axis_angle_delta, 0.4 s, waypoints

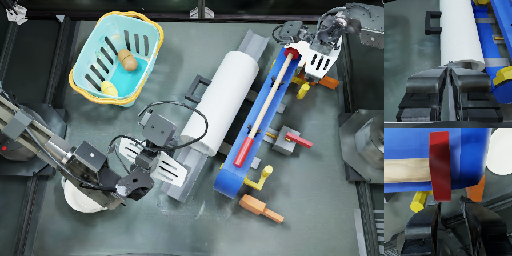R 170 -287 101, 0 0 -100, 89 -45 0, 26. L -41 62 160, 68 -39 -63, -48 -88 3, 0. Camera -280 9 855, 36 2 -93, 2 -100 -1

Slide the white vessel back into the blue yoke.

right position: 0.0 0.0 0.0; gripper: 2.6
left position: 13.2 1.7 0.6; rotation: 0.14 0.99 -0.06 29.1
